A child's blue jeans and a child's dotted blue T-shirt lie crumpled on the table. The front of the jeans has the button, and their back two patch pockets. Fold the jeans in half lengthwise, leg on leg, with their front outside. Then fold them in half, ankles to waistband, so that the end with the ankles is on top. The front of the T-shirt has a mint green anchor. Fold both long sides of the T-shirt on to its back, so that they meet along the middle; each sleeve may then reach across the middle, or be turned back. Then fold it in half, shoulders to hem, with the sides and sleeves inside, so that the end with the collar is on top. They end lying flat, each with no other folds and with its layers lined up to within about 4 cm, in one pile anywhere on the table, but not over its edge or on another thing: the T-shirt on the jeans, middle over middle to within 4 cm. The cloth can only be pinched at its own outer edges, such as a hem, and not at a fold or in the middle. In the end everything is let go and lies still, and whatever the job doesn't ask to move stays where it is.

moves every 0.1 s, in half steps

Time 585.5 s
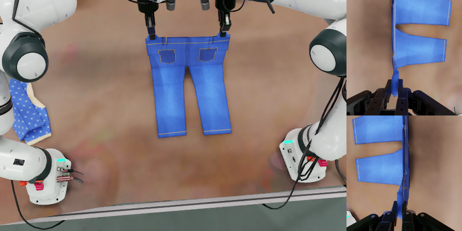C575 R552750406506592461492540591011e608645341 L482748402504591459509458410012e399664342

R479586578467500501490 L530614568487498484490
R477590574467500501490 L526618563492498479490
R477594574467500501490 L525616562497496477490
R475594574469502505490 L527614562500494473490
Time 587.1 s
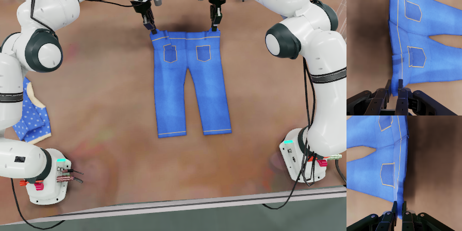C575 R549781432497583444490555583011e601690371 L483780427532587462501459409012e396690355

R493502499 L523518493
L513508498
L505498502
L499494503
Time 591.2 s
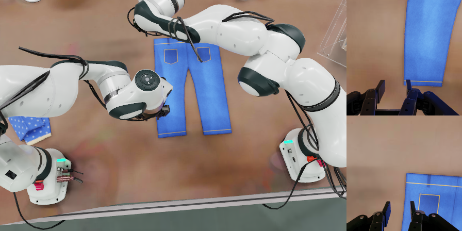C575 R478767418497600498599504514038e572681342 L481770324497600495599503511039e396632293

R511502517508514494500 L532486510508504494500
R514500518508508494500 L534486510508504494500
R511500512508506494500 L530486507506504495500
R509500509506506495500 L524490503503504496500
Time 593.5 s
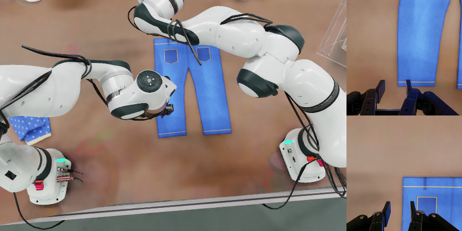C575 R480768421500600502600500509038e572682342 L485769325500600499600500509039e397632294

R503570496498502510500 L502566486499502512500
R504600494497504515500 L507594478499502516500
R504616487494504519500 L510610475498500519500
R505616484492502520500 L514616475498500519500
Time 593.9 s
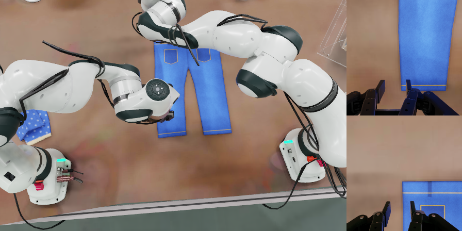C575 R480781422495600502600505507038e571683342 L484780323492600499600508505039e404636300

R507598483493500517500 L515604481498498514500
R503578485494500514500 L515590490498496510500
R501556484495498512500 L514568497500494504500
R497542486496498509500 L513554503503494501500
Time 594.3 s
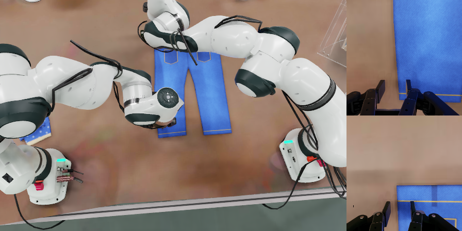C575 R481794421491600501599509505038e571686344 L485794321485599497599515504039e413644307

R495524487496498506500 L513532503504494498500
R496512488496498506500 L513518500503494496500
R496510488496498506461 L513506498504496495461
R496510488496498506461 L512504496504496495461
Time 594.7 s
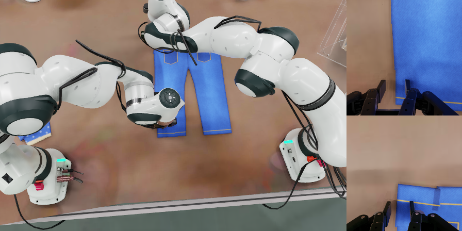C575 R481795421490600501599510505031e571687344 L485796321484599497599516504031e415646309

R496510488496496506463 L509504495503496496464
R495510485496496506473 L507506496503494496474
R501512488497498504483 L505506497503496496483
R504510494499498503487 L504504498501498497488
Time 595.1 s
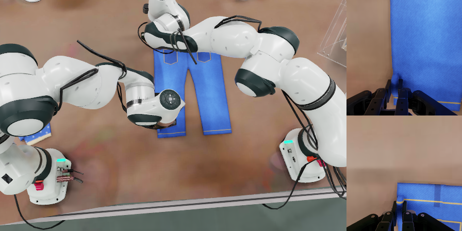C575 R480795420488599500599512506012e571687344 L486796321485599498599515505012e416646308

R504510494499500503487 L502504499501498497488
R504510494498500501488 L502504499501498497488
R504510494 L502504499
R504510494
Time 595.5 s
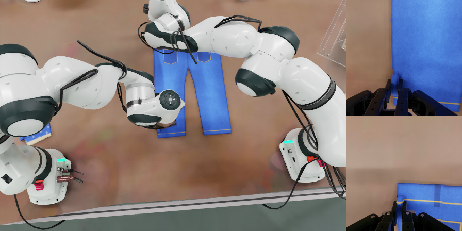C575 R480795420488599500599512506012e571686344 L486796321485599498599515506012e416646308

R504510494
R504510494
R504510494
R504510494
R504510494
R504510494
R504510494
R504510494
R504510494
R508488494 L505482497
R512468494 L508462498
R522428495 L518420500
R531388495 L524382499
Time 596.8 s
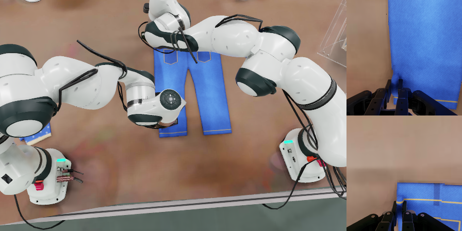C575 R480793420487599500599513506012e572684344 L489794321487599499599513507012e415645307

R546354497 L532350497
R562336493 L532334497
R588342491499498494490 L546338497496504505490
R609354489500498491490 L556352496495504503490
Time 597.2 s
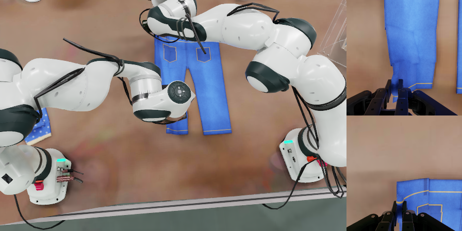C575 R484773422485599500599515506012e577671341 L497773323489599501599511509012e410640302

R630376490499498489490 L574374496492504502490
R644392487498500487490 L588392493490504503490
R654404489498500487490 L601406491490506503490
R656408490498500487490 L614418489487506502490
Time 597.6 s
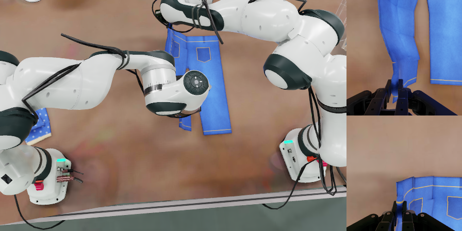C575 R500759423487599500599512506012e586657338 L511757325492600503599508508012e411640301

R660426488497498495490 L627442489488504508490
R663442489498498501490 L633462493487504514490
R660480488499500512490 L636500498488502524490
R655512491499500521490 L628526504489502528490
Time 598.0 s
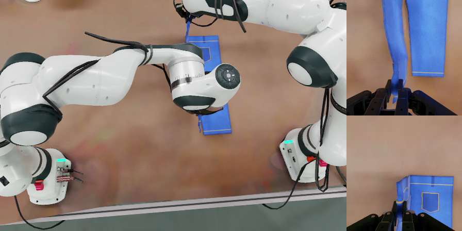C575 R521754425486599499599514507012e597647334 L528752323487599501599513506012e423651304

R612516486498500519490 L601538505491500527490
R600534485498500523490 L605556507497498515490
R588544487499500530490 L610558513500498504490
R582556490499500538490 L594554513503500496490
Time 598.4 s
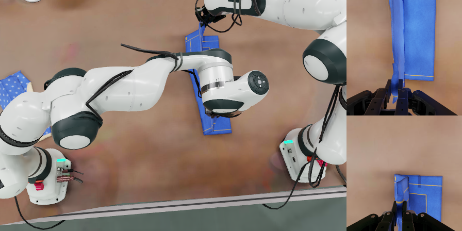C575 R535762424473596497596527506012e605642334 L544762324482598502598518506012e440671305

R587562494500502540490 L577550510505500493490
R580564498500502545490 L551542508506500495490
R568564501500500549490 L538534508506500495490
R552562505500500549490 L523524506505500497490
